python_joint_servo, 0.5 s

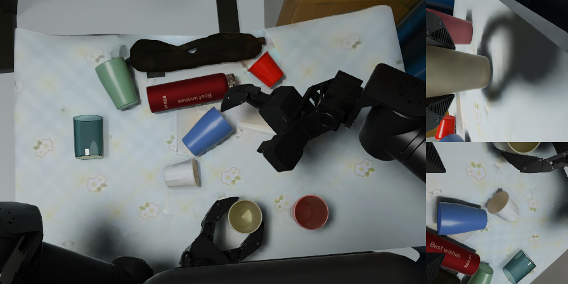R joints -10 -38 42 -92 35 -19 57, 320 -46 115, 1 54 -84, 70 59 39, 108. L joints -35 28 -129 -93 -137 19 -56, 150 -51 62, 55 -65 -52, 76 65 0, 66. Camera 159 19 1009, 15 -1 -99, -9 -100 0
right.servo_j([-0.183, -0.659, 0.735, -1.613, 0.616, -0.326, 0.988])
right.gripper.move(0.108)
left.servo_j([-0.607, 0.485, -2.259, -1.620, -2.390, 0.338, -0.973])
left.gripper.move(0.066)

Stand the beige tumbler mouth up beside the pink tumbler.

right.servo_j([-0.240, -0.588, 0.760, -1.458, 0.611, -0.396, 0.942])
left.servo_j([-0.591, 0.471, -2.254, -1.585, -2.392, 0.352, -0.966])
left.gripper.move(0.061)
